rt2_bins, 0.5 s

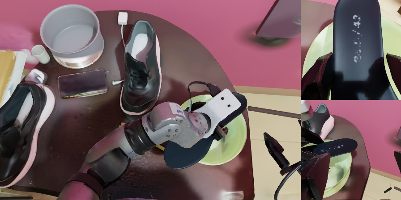R 231 -286 197, 89 34 -29, 34 -94 -6, 80. L 284 -160 117, 36 -53 -77, -82 -57 1, 67. Camera 102 0 729, 35 0 -94, 0 -100 0

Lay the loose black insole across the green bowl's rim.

0 128 128 128 128 128 128 0 129 129 114 128 128 129 170
